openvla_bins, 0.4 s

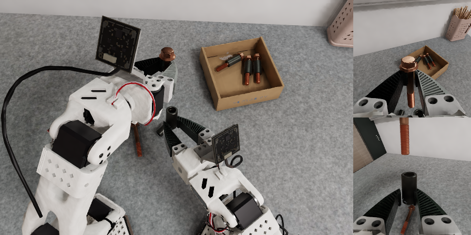R 0 9 417, -56 -63 54, 83 -38 41, 17. L -6 -63 337, 47 -56 68, 88 38 -29, 10. Camera 557, 2 -40 -92

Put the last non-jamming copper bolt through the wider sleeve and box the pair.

128 128 129 128 127 128 0 132 131 129 128 132 132 0
